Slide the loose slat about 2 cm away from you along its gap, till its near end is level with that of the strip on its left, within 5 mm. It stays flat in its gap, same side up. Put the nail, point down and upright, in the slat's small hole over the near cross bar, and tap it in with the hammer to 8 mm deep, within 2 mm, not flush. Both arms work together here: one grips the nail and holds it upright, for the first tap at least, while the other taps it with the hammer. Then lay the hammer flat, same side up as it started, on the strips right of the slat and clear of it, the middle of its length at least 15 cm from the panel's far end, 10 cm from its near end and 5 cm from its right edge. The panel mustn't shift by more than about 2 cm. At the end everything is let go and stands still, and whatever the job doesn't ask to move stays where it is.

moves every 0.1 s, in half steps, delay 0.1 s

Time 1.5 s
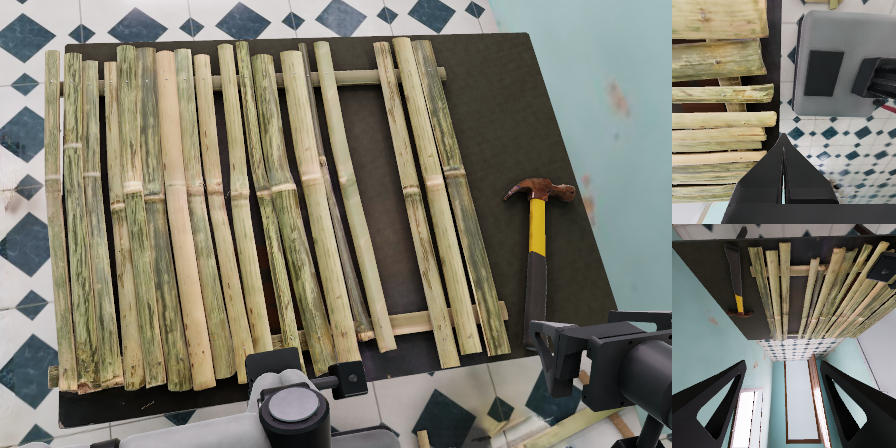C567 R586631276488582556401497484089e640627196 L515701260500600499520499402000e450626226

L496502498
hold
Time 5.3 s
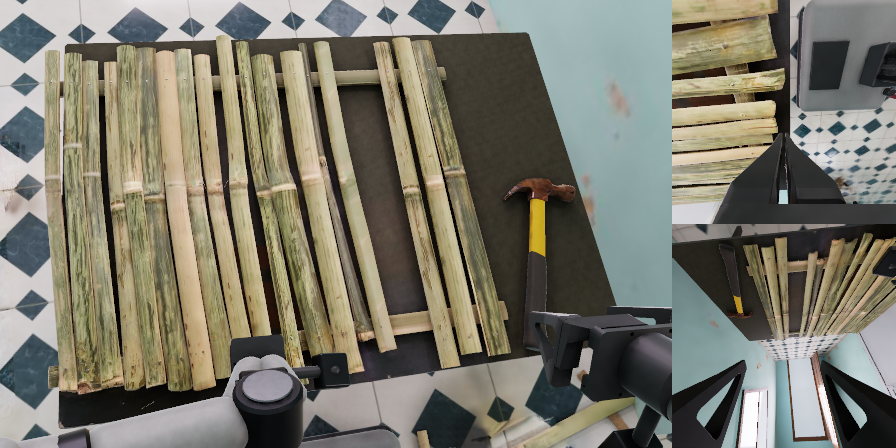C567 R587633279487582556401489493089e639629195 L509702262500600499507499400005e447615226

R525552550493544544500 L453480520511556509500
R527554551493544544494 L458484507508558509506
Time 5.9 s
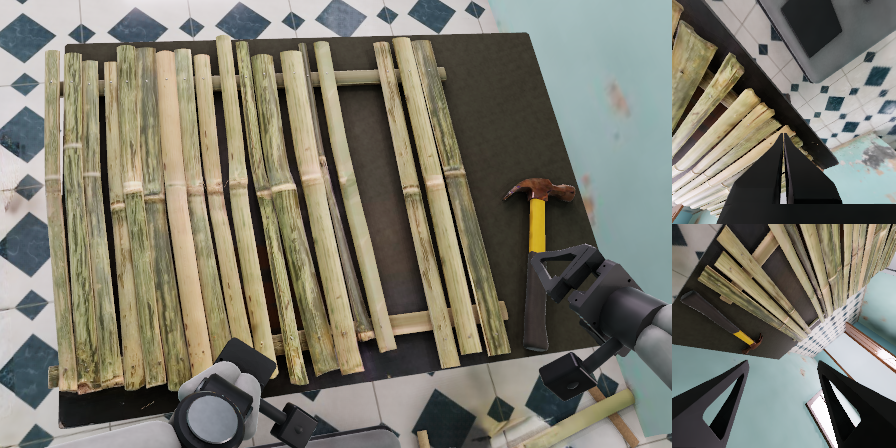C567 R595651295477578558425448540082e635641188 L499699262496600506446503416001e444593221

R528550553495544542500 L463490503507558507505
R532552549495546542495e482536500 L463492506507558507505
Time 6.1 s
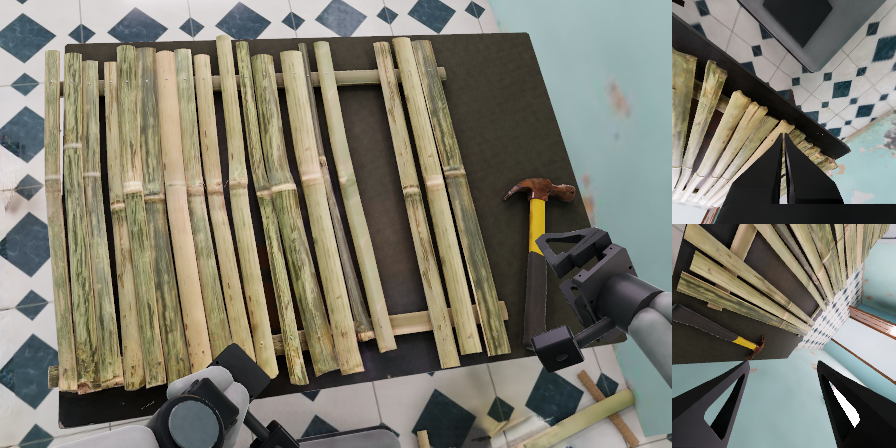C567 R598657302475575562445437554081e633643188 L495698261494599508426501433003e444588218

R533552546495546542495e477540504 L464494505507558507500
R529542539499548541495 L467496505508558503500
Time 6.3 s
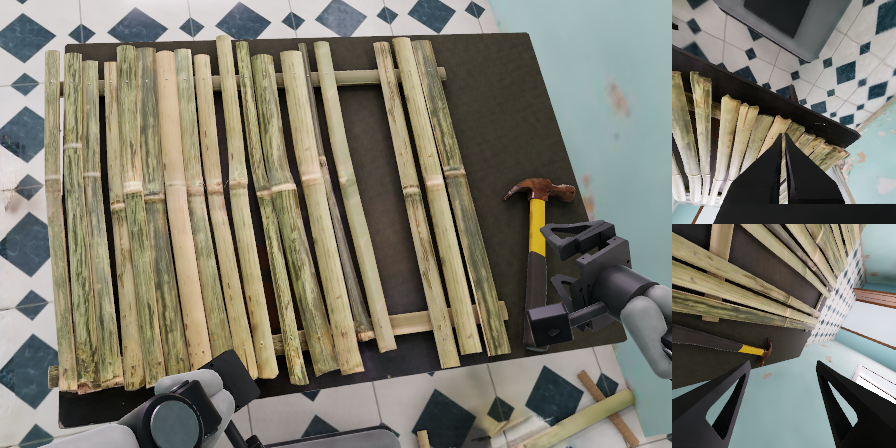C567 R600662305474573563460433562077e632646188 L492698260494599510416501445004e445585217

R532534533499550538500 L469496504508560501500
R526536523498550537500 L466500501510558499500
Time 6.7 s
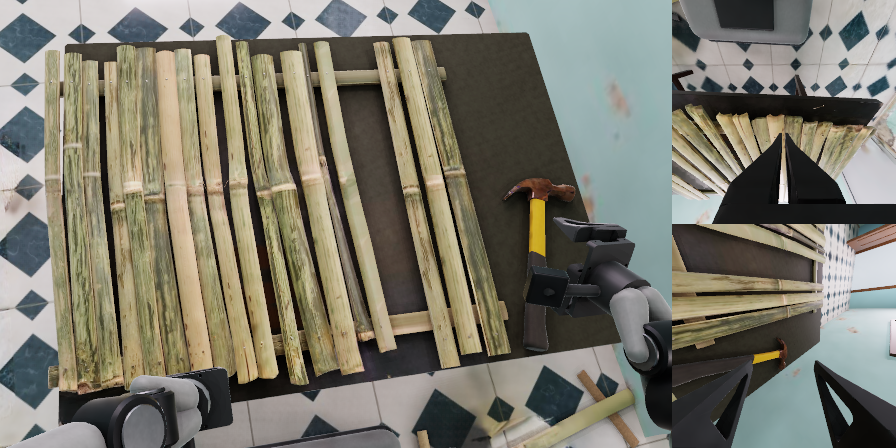C567 R606671311479569569504430571074e628652188 L487699260500599517401503485004e445581215

R524534518499548535495 L469504501510558496500e490502482
R526534517498550537495e460542512 L470510497509558495505
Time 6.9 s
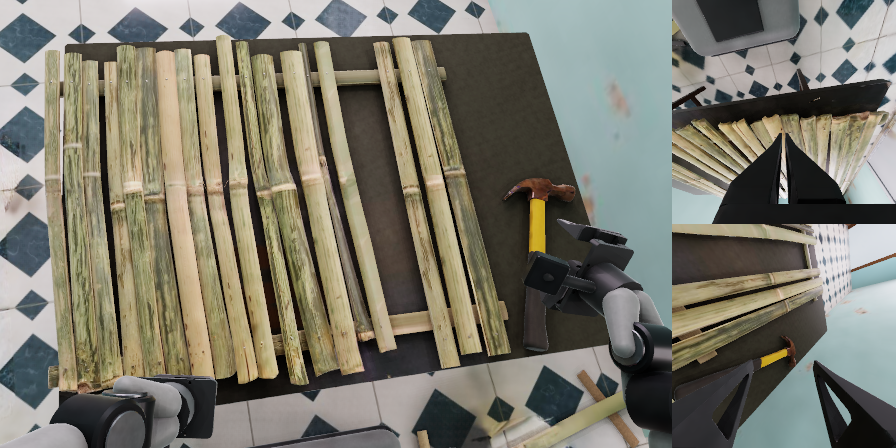C567 R610676313484567572530434568069e625656189 L483699260506598521401504512004e445580213

R525534516498550537500e454544517 L471512494509558495505
R529532517499552535500 L471512491507558496500
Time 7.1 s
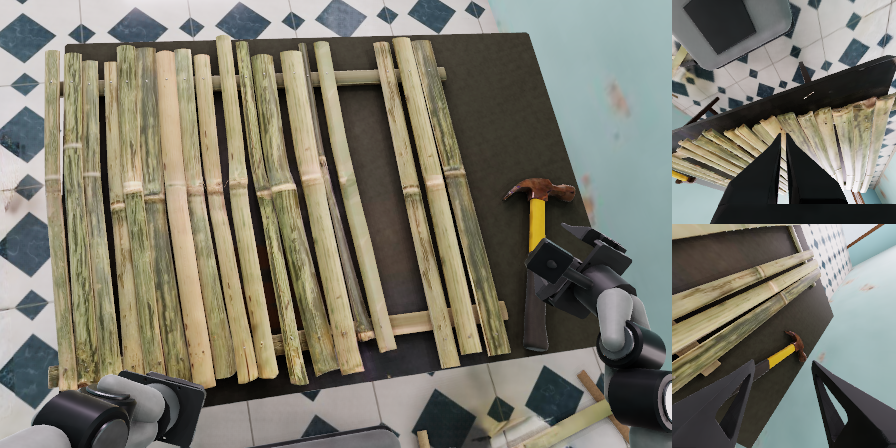C567 R611679314487567573545438564068e622659190 L481701259511597522404505527006e444581213

R529534517499552535500 L473510497509560495500
R529538517498552537500 L476508503510560494500e489516494
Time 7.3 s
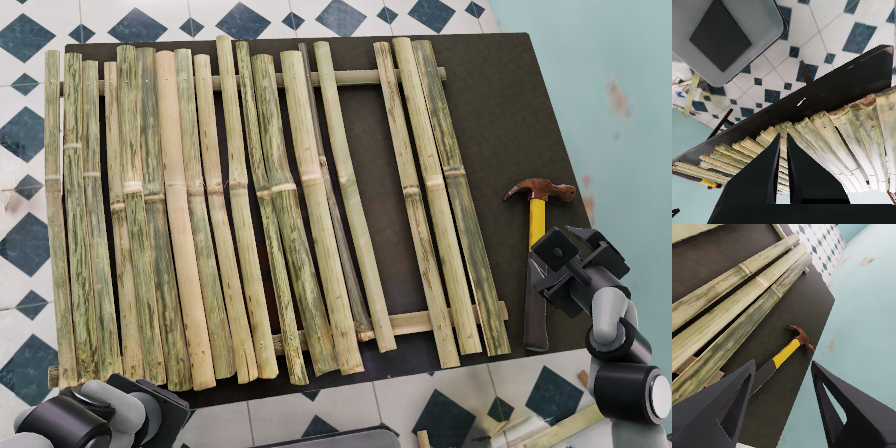C567 R615684315494566575568448552067e616664192 L477703257518596521414505551007e444581213

R527538516498550537500 L475510498509560495500e488520492
R526538517498550540494 L476516491506552495500
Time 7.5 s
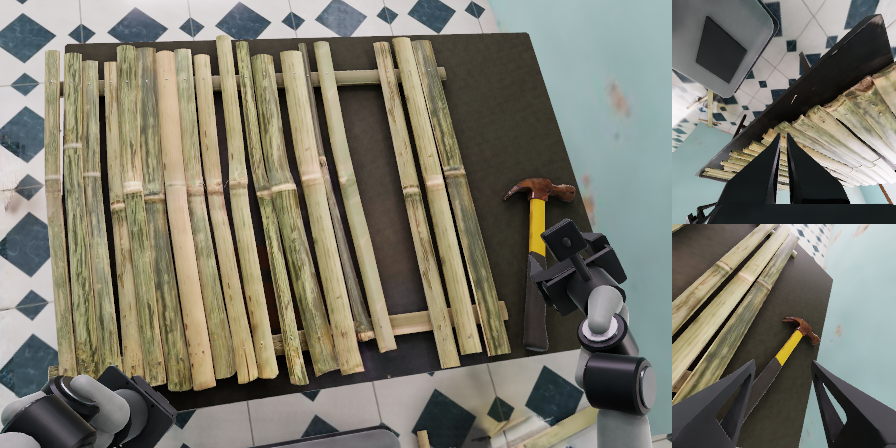C567 R618687316498567575579455542067e612667195 L475703258523595520424504565007e444582213

R523538517498550540494 L475520487504546496500
R520540517498550540494 L488522495503526497500
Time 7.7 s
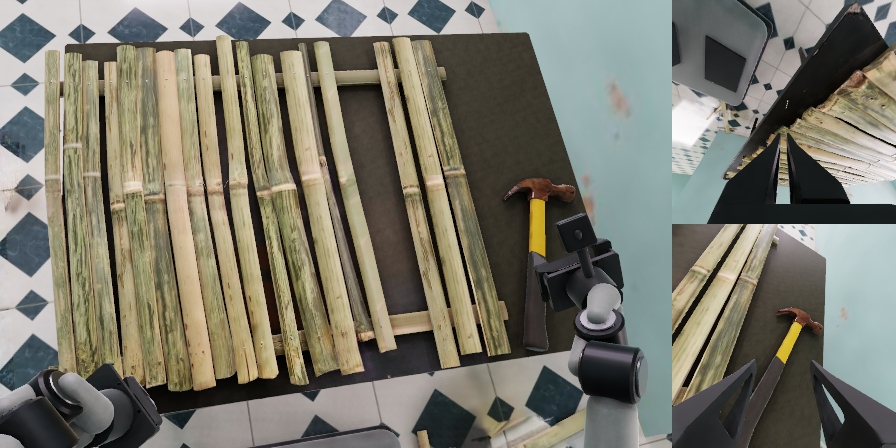C567 R621692317503568573590466528063e605670199 L472705257527595518437503577007e443584213

R519538518499550538500 L503524500501510499500
R517540519498550540500 L507516499
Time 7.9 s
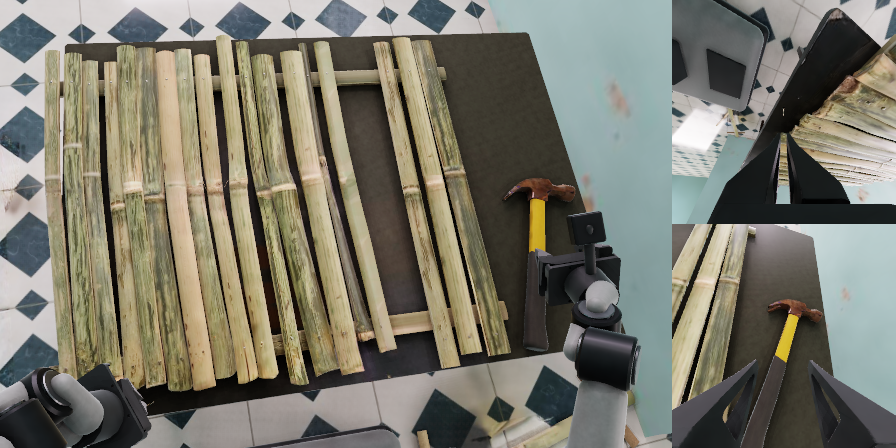C567 R624696319507569572597479511059e598673204 L471707257528594517443503582007e443585214

R516538518498550540500 L505506503
R510530520501530523500 L501500507
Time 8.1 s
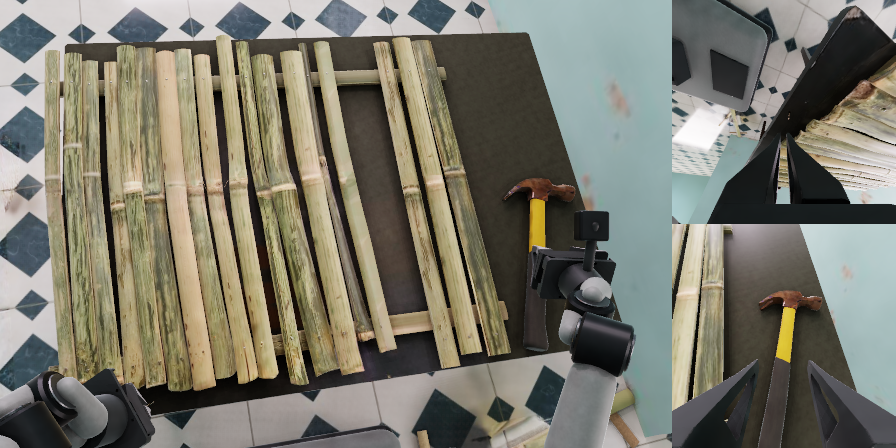C567 R627702320511572568599495490059e589674212 L471709255529594515443504582007e443587215

R496530525502510509500 L501498507
R496518517 L502498506e508494509
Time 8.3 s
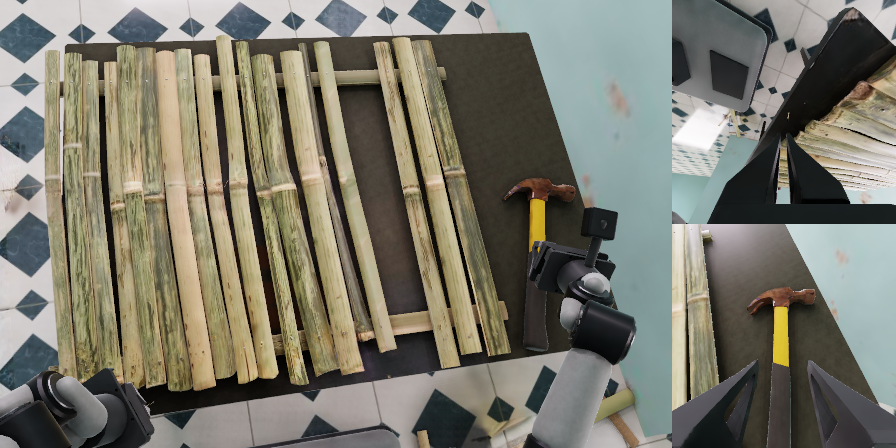C567 R627704322512572568599498485059e585674215 L471709256529594515443504582007e443587215

R497506505 L502498506e508494509
R496496504 L502496506
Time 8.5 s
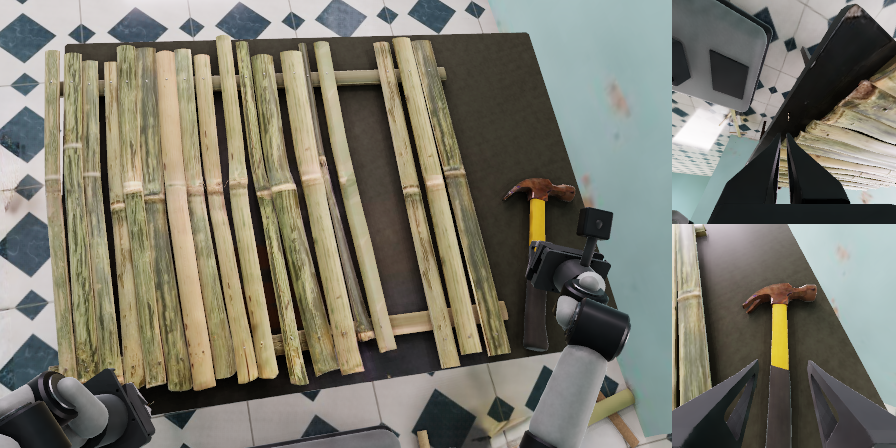C567 R627706322512573568599499484059e585674216 L472709255529594515443504582007e444586215

R497496503 L501496510
R497498503 L501496510
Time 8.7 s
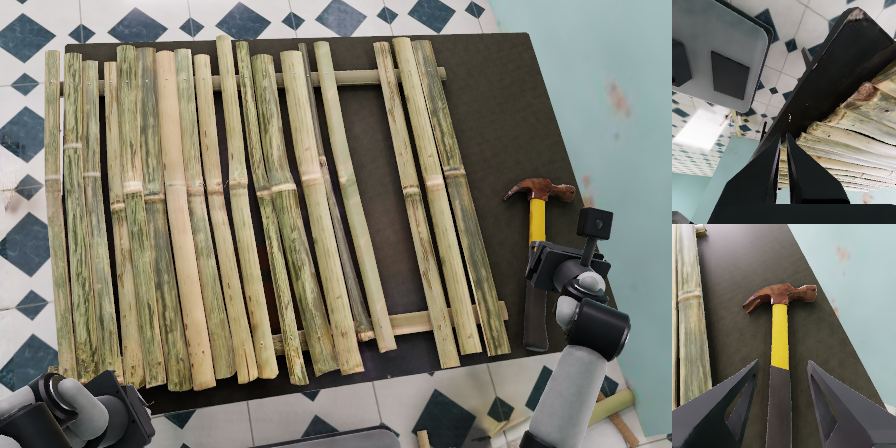C567 R627706322512573568599499484059e585674216 L472709255529594515443504582007e444586216

R497496503 L501496507
R497496505 L501496507
R497496505 L501496507
R497498503 L501496507
R497498503 L501496507
R497500503 L501496507
R497498503 L500498506
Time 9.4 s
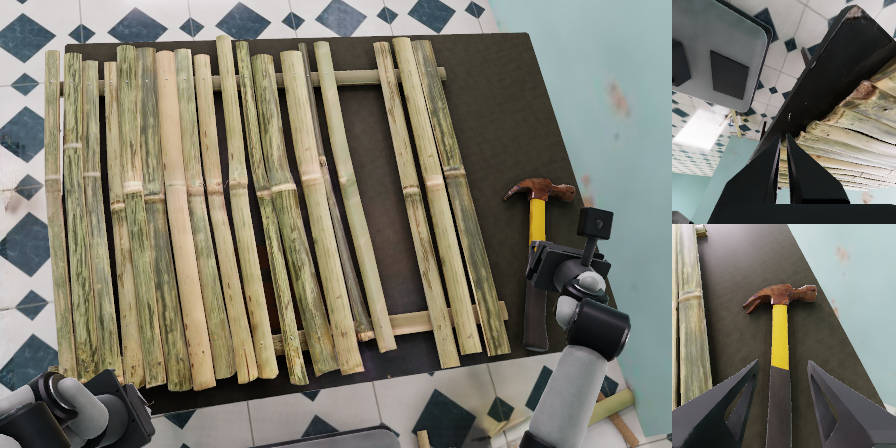C567 R627706322512573568599499484059e585674216 L472709255529594515444504582007e444586216

R497498503
R497498503
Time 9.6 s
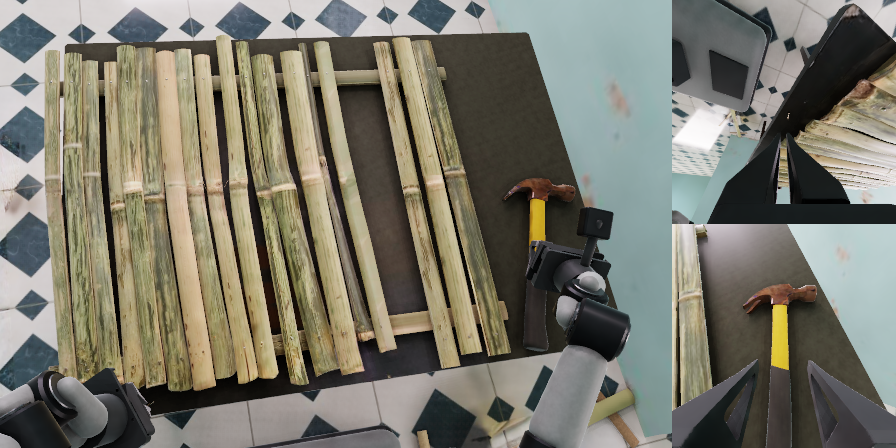C567 R627706322512573568599499484059e585674216 L471709256529594516444504582007e444586216

R497498503
R497498503
R496502525503496500500 L504508507
R497502545 L505516514500504500500
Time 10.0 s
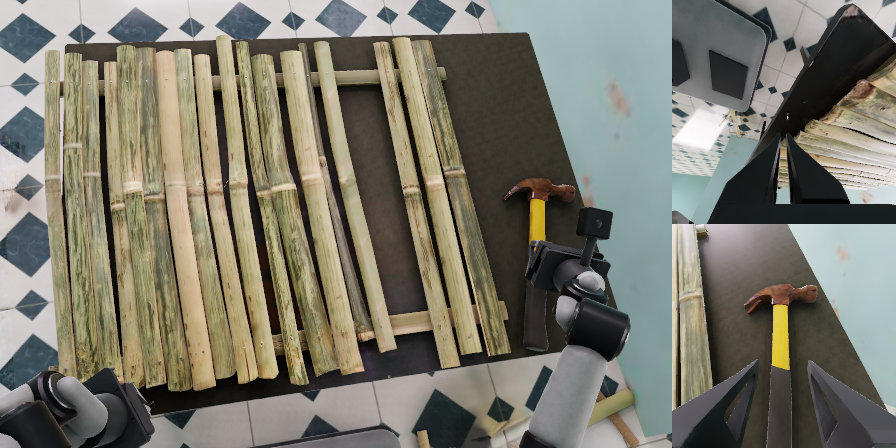C567 R627706323512572568599499485059e585674216 L471709256529594516444503583007e444586216

R496502538500496500500 L505514512
R498508525 L506520500
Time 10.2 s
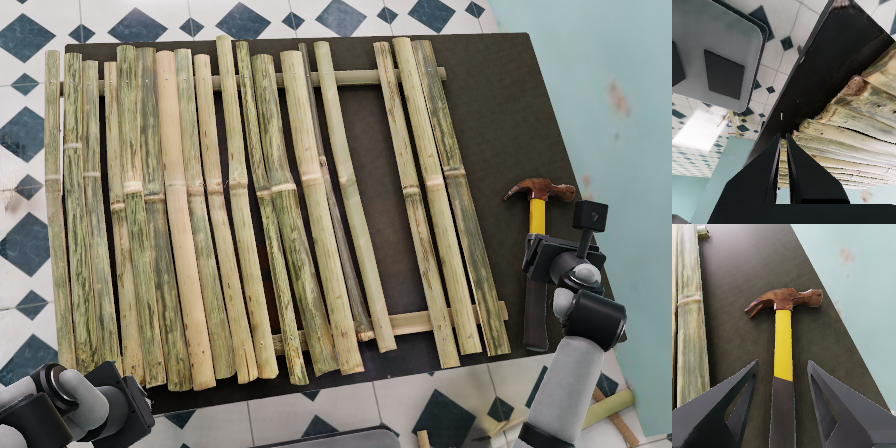C567 R626707328510572568599500486059e585673219 L472710259529594516444503583007e445588218

R505522514 L503522497
R505530509 L504520499
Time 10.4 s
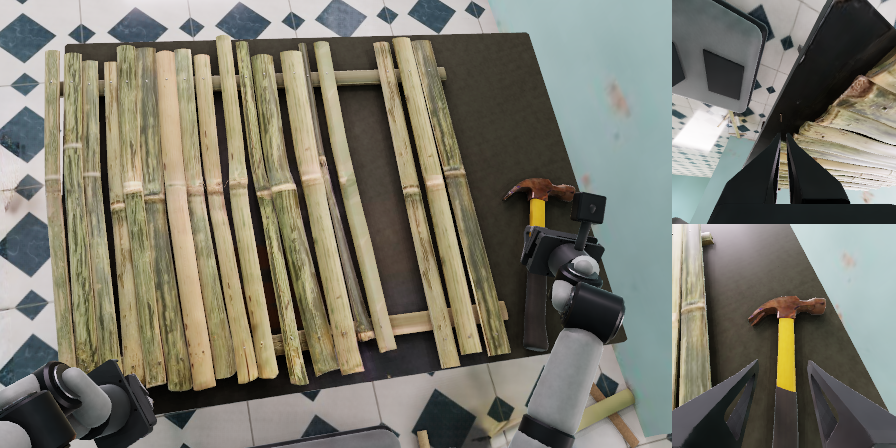C567 R626708330510572569599499487059e585672221 L471712259529594516444503583007e445589218

R502520509 L504518499
R504514510 L501518501
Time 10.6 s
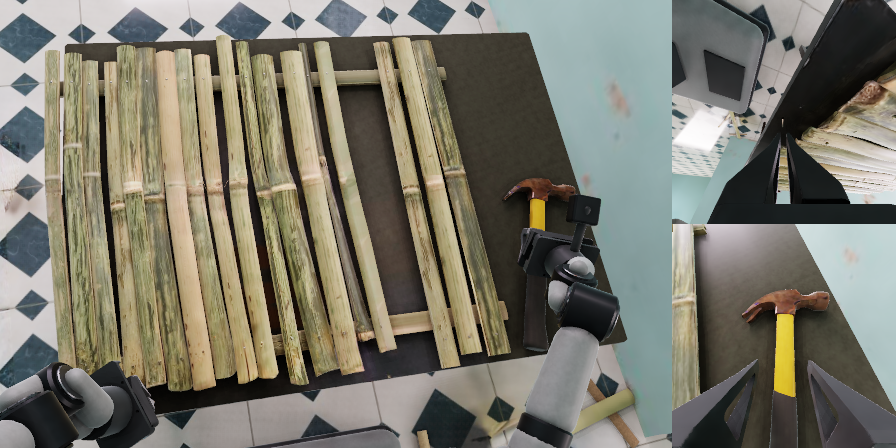C567 R627711330510572568599499487059e585672221 L472713258529594516444504583007e445590219

R502510511 L501518499
R502512509 L503514497
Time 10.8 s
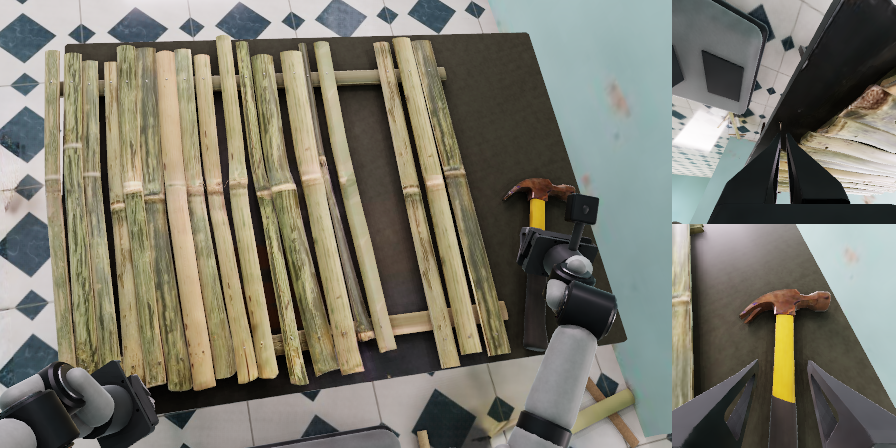C567 R627712331510572569599498487059e585672222 L472715259529594515444504583007e445592220

R502510506 L503510500e508504512
R504508507 L501508499e508502512
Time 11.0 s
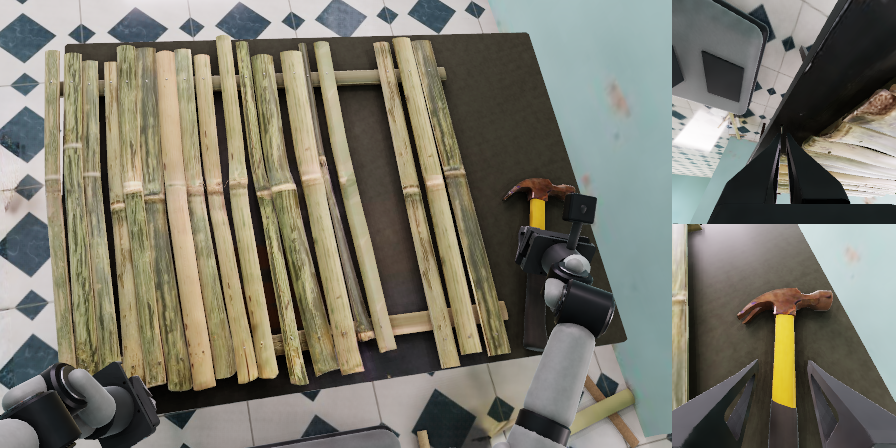C567 R627713331510572569599498487059e585671223 L472716259530594516445504583007e445592220

R502508509 L502508496
R502508509 L499504501
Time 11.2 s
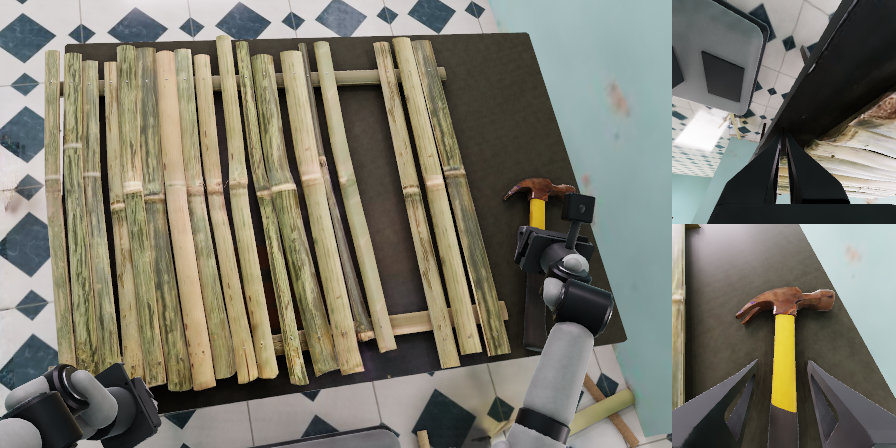C567 R627714332510572569599498487059e585671223 L472717258530594515445504583007e446593221

R502504506 L499504501
R503502503
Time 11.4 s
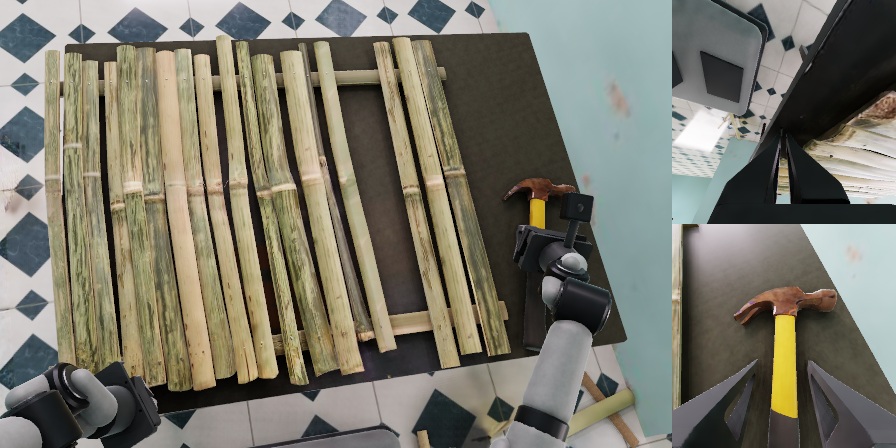C567 R627715333510572569599498487059e585671224 L472717259530594516445503584007e446593222

hold
hold
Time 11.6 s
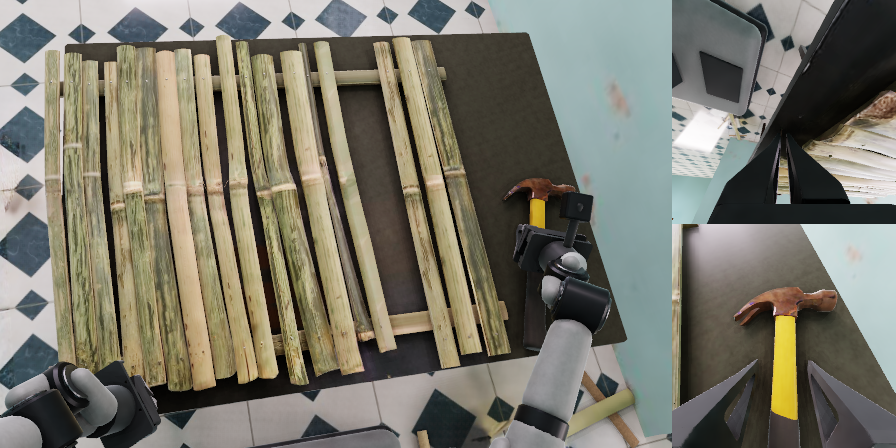C567 R627715333510572569599498487059e585671224 L472717259529594516445503584007e446593222

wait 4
R501500499500500500460 L500502497500502500495
R501500499500500500460 L499500499500502500495
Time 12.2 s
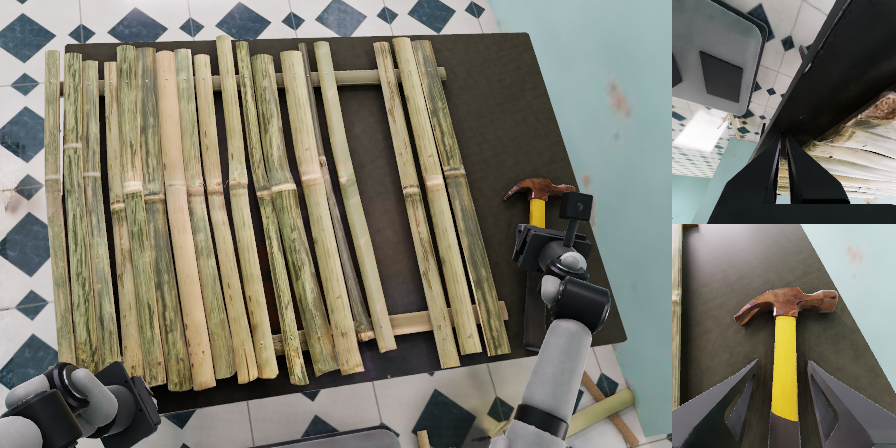C567 R627715333510572569599498487045e585671224 L472717259530594516445503583003e446593222

R500500500500500500460 L500500500
R500500500500500500475
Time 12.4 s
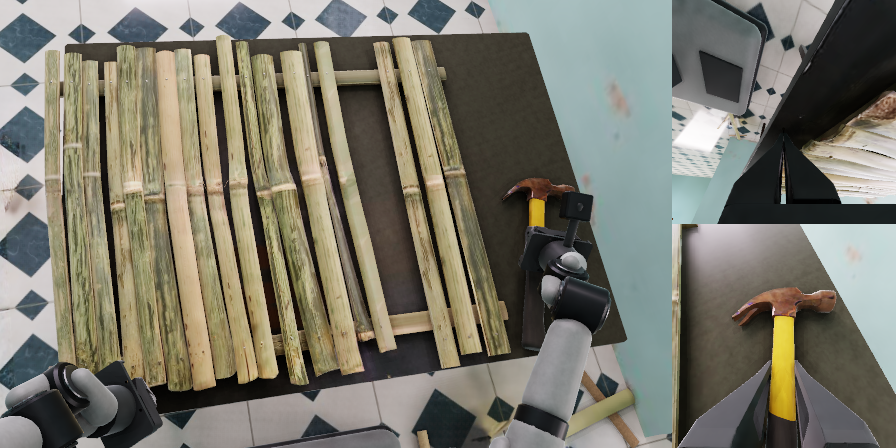C567 R627715333510572569599498487026e585671224 L472717259530594516445503583000e446593222

R500500500500500500475
R500500500500500500475
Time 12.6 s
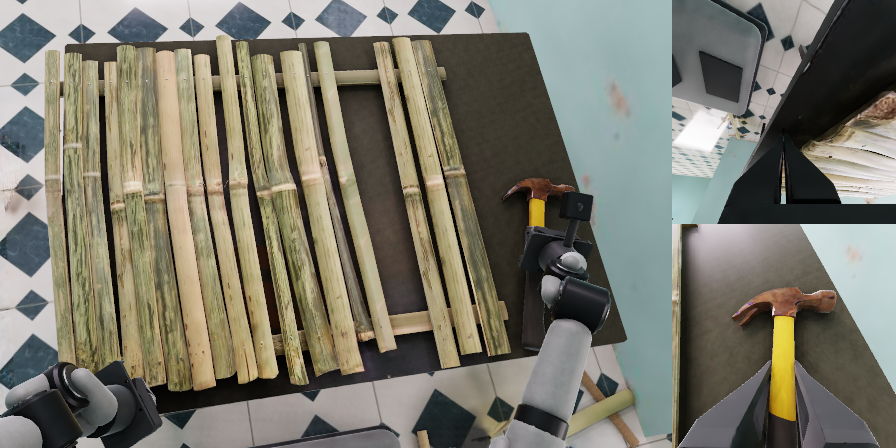C567 R627715333510572569599498487026e585671224 L472717259530594516445503584000e446593222

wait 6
R504494502 L500492497
R508490501 L502484496
R511484504 L502476493
R514482504 L497472497
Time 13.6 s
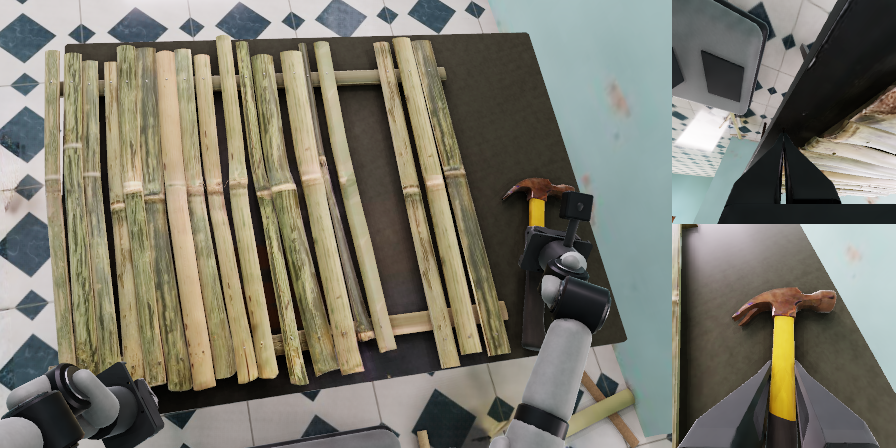C567 R627715333510572568599499487026e585671224 L473716259530594516446503584000e446592221

R515474505 L493466498
R519466507 L493462495
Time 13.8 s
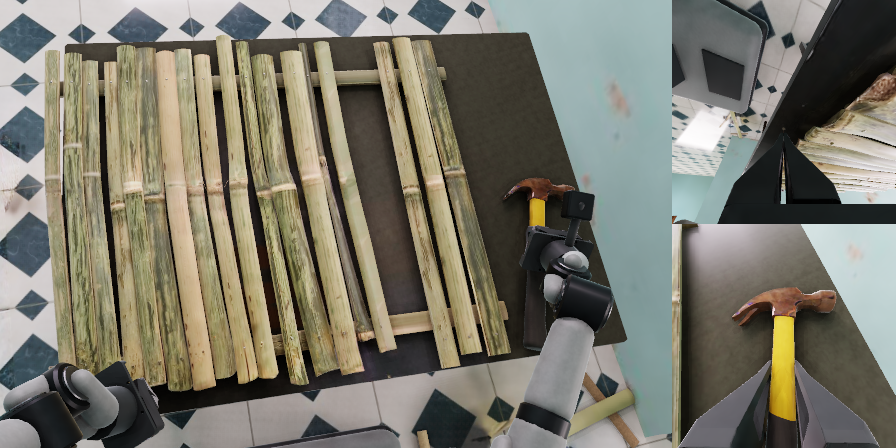C567 R627715333509573568599499487026e586670225 L473713258530594516446503584000e446589220

R518456511 L495458497
R519450515 L495460497
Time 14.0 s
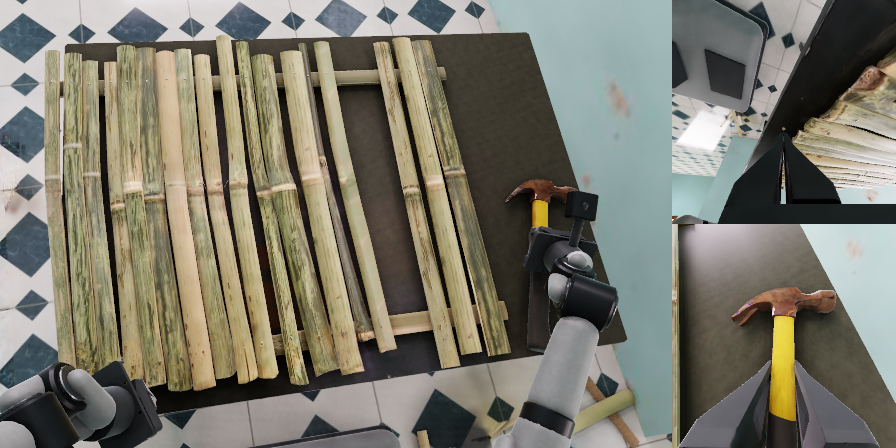C567 R628714332509574566599500487026e586670225 L473710258530594516446503584000e446587219

R514438519507498499490 L497476497
R509434519509498498490 L497490497
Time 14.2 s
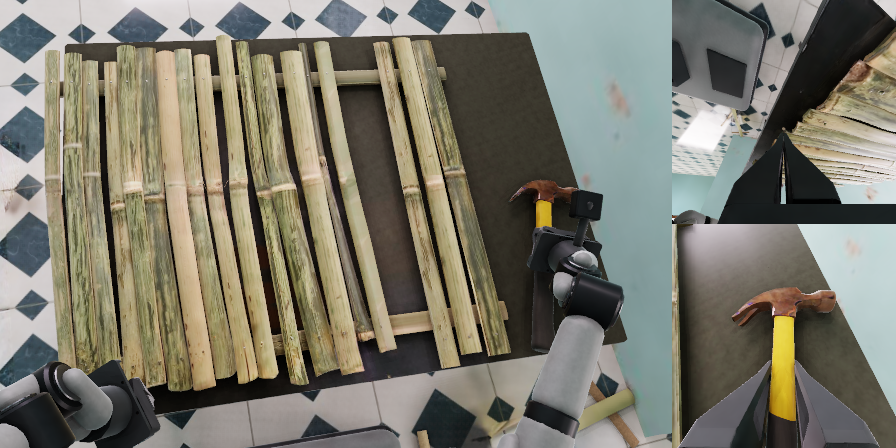C567 R629712332509575566599500486026e587670225 L473706258530594516446502584000e446584217

R507442517507500496490 L496498496
R502452514506500498490 L498498494
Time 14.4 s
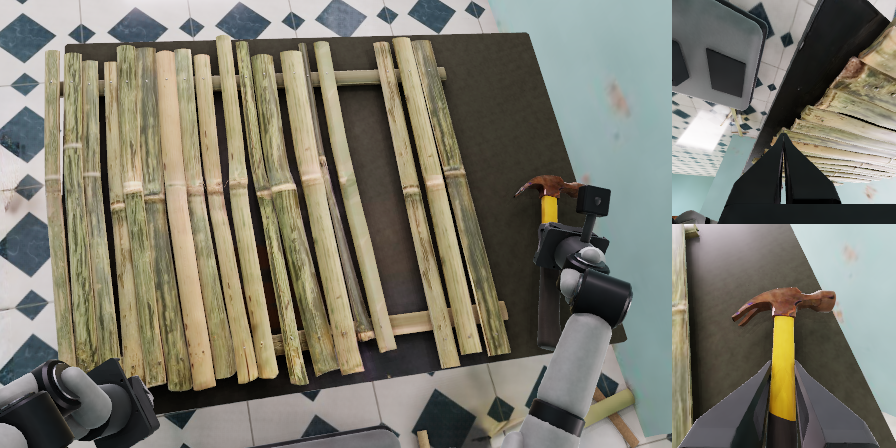C567 R630709332509574567599500487026e588670226 L473706259530594517446502584000e446583217

R502458511 L498498494
R502456511506498498490 L498500494
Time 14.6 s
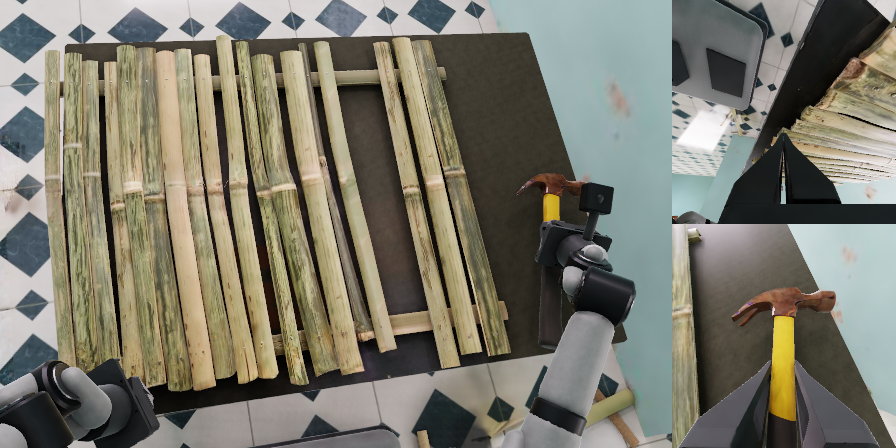C567 R630706332509574566599500486026e588669226 L473706258530594517446502584000e446583217

R501460513506498498490 L498500494
R501462513506498498490 L499500496
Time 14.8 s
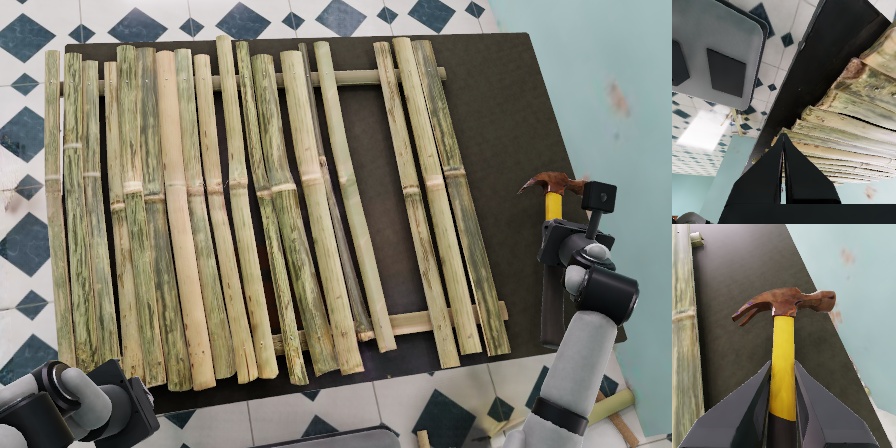C567 R630705332509574566599500486026e588669226 L473706258530594517446502584000e446583217

R501464513506498498490 L497498497
R501462513506498498490 L497498497
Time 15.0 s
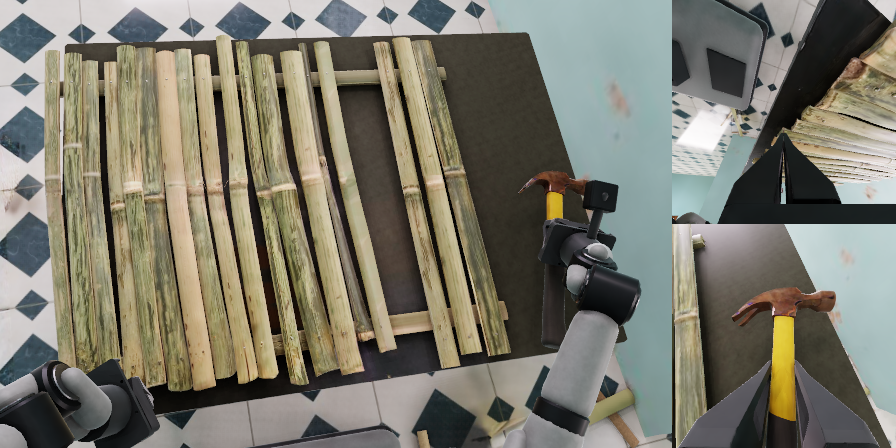C567 R630705332509574566599500486026e588669226 L473706258530594517446502584000e446583217

R501462513506498498490 L497498497
R501466513506498498490 L497498497
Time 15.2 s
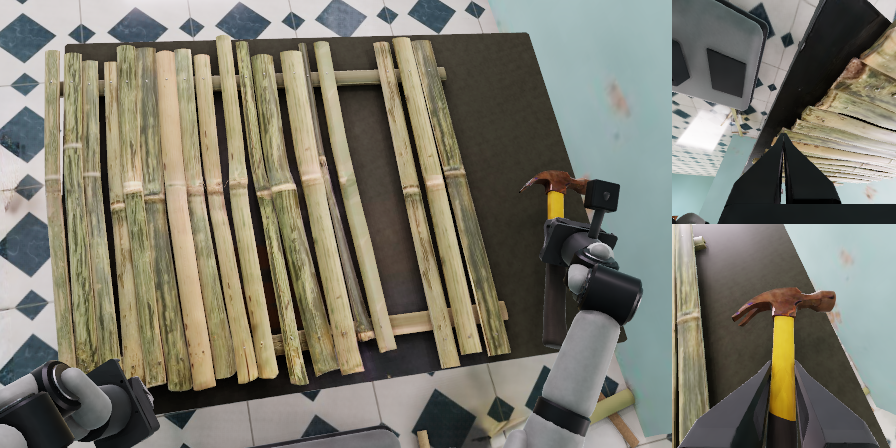C567 R630704332509574566599501486026e589669226 L473706258530594516446502584000e446583217

R502468514507498496490 L497498497
R502472514506498498490
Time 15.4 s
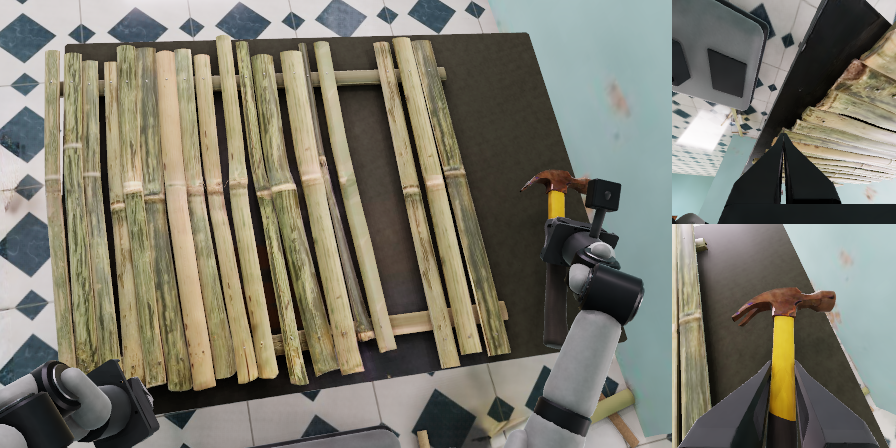C567 R629703332509574566599501486026e589669226 L473706258530594516446503584000e446583217

R502472514506498498490
R502472514504498496490
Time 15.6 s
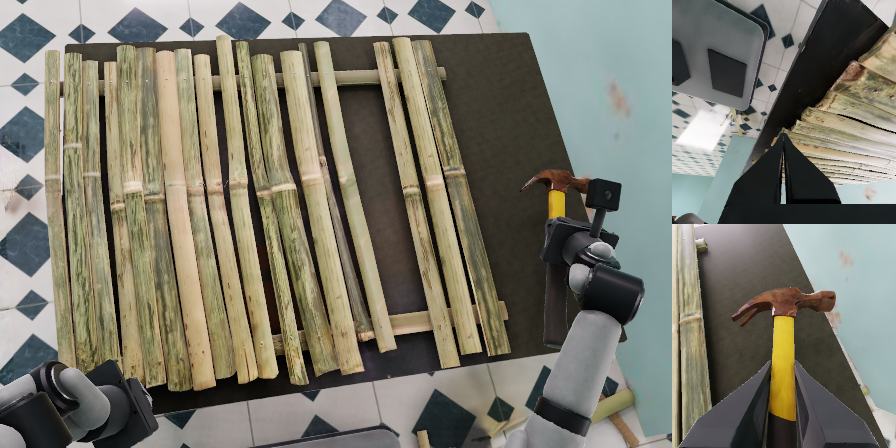C567 R629703332509574567599501486026e589669226 L473705258530594516446503584000e446583217

R502472514504498496490
R503472513506498498490
R503474513506498498490
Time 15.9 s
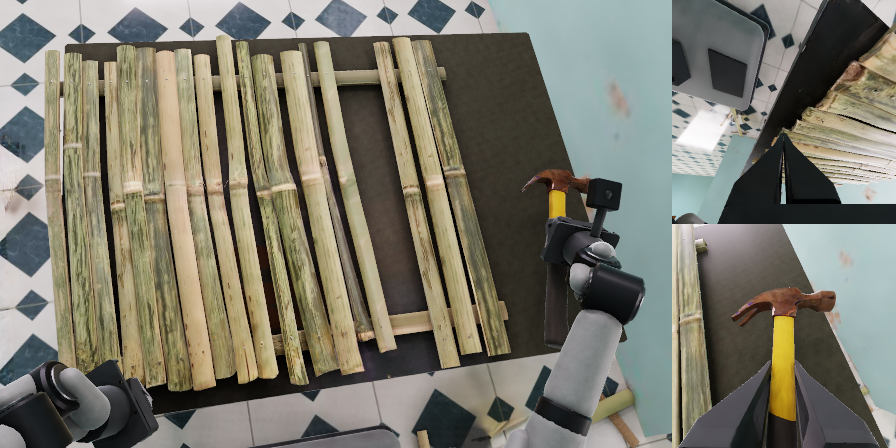C567 R630703332509574566599501486026e589669226 L473705258530594516446503584000e446583217

R501474513506498498490
R501474513506498498490
R502474514506498498490
R502474514506498498490
R501474513506498498490
R501474513506498498490
R473460494501486510490 L507496502493480501500
R443444475496474525490 L512492505487458503500
R433434466492468531490 L518486514487450503500
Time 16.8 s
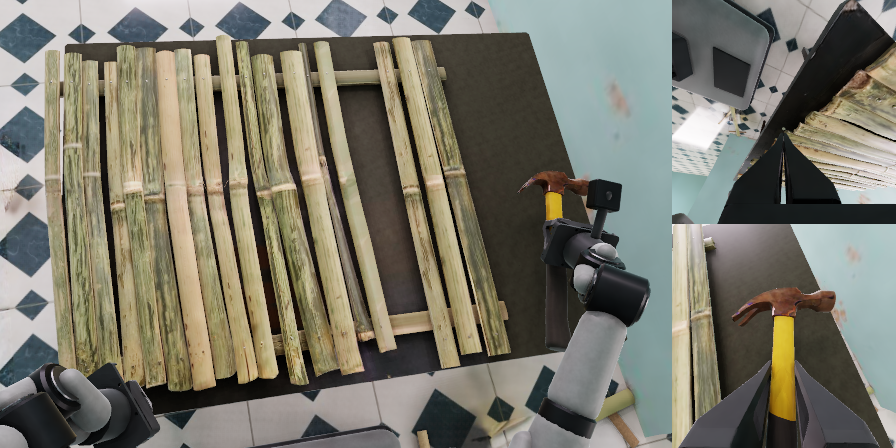C567 R626701330501576565599507490025e591669225 L473705257528595514438507578000e446583216

R431438465491468529490 L515484516488450505500e487504485
R431444462491470529490 L513486512487450506500e484508485
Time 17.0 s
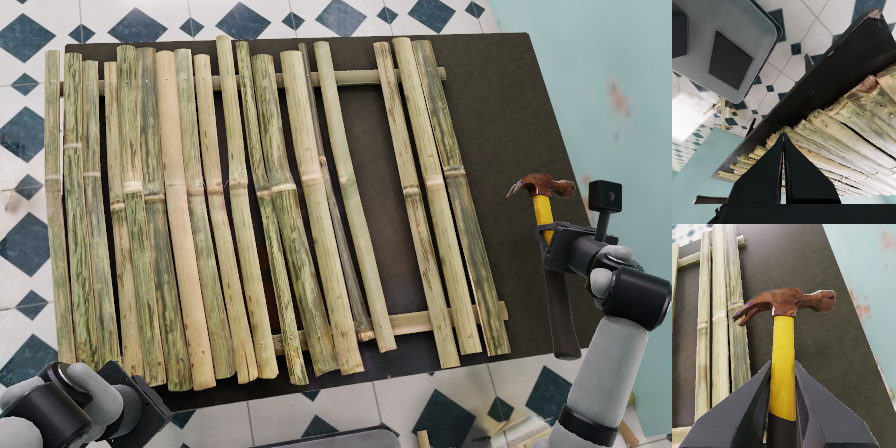C567 R619696325485578561598519500025e597668223 L475703258524596514425509565000e445583216

R430446460491470532490 L514490507486450505500
R426452456489472533490 L511496498483450505500
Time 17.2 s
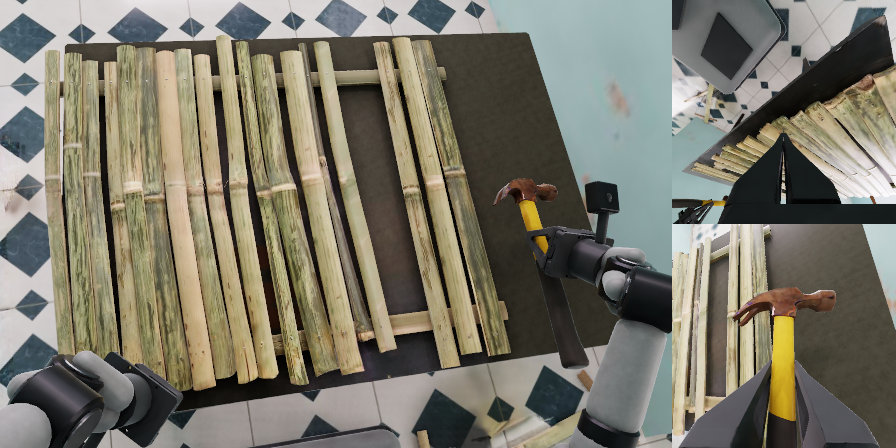C567 R611692321470578555595531508025e602667221 L477701260520597514414511550000e444583214

R426456453488476535490 L514492507484450503500
R424464444485482537490e565468477 L515488511486450505500
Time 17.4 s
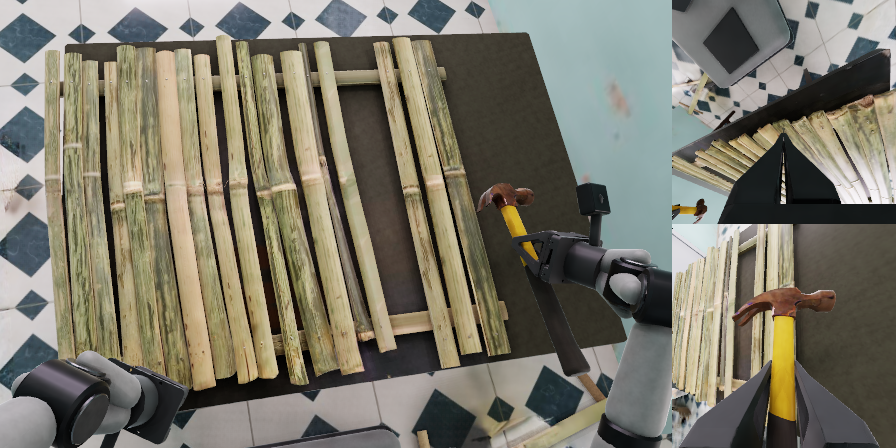C567 R604689318457575550590542515025e608664220 L478701260516598510406512533000e444583214

R411470432482484546490e546480473 L514490507484452506500
R397470426481484551490e526492472 L514492507484452506500
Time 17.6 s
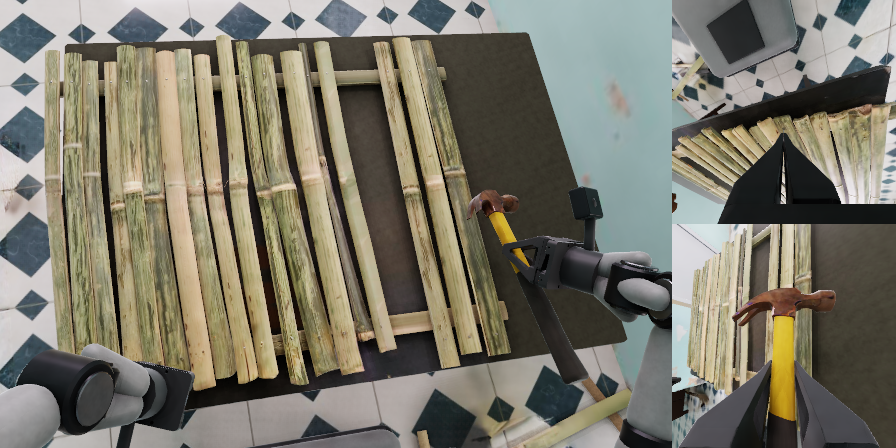C567 R598688313448573544585551516025e612662218 L479699261514599508402512514000e444583215

R393470424481484554490e510504469 L514492509486450505500
R393474427481486554490 L514494509486450505500
